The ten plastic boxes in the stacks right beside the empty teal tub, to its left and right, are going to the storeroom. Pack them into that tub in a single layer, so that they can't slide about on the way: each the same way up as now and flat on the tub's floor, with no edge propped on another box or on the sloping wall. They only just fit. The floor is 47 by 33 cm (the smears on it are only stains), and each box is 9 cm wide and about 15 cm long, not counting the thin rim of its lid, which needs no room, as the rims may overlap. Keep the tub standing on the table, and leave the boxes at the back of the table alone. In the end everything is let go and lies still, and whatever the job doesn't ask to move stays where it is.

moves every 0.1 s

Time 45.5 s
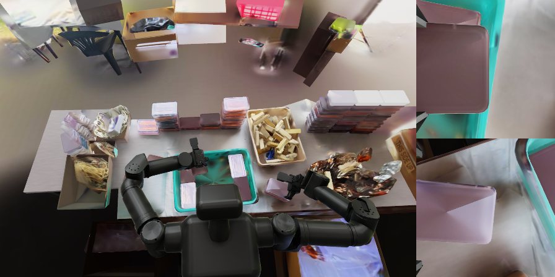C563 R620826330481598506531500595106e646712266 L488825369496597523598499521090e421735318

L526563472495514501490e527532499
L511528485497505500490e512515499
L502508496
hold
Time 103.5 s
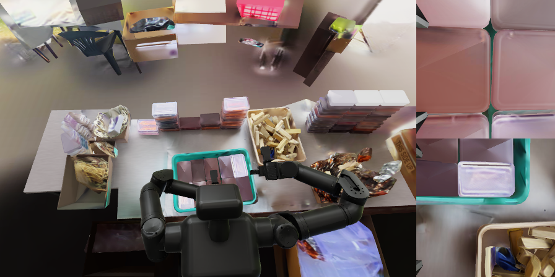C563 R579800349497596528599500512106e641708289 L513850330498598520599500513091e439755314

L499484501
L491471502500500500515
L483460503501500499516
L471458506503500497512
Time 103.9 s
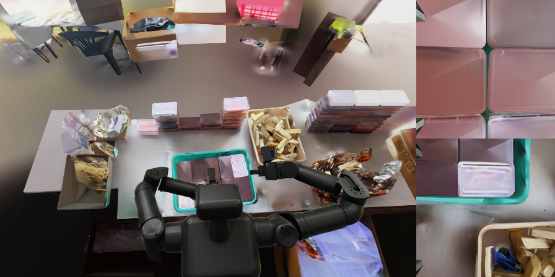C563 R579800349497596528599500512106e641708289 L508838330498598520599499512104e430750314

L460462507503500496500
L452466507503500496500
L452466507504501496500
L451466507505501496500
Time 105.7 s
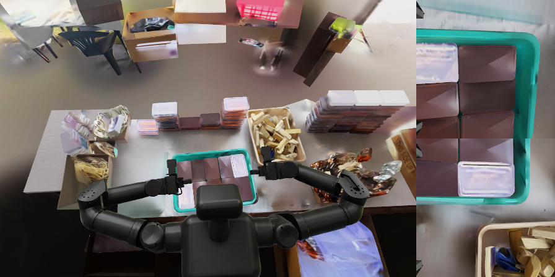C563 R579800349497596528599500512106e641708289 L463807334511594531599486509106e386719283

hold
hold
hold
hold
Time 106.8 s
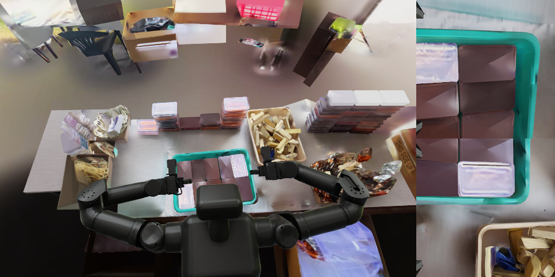C563 R579800349497596528599500512106e641708289 L463806334511594531599486509106e386719283

done
